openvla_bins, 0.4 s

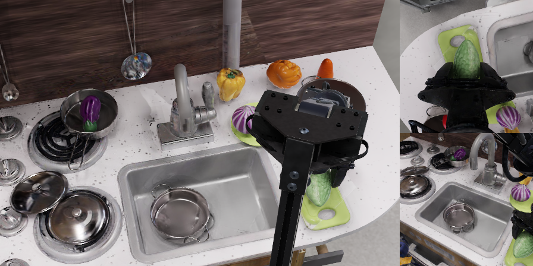R 178 68 1000, -1 64 77, -100 0 -1, 43. Camera 937, 0 -62 -78

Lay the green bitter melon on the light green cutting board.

129 130 132 128 128 128 184
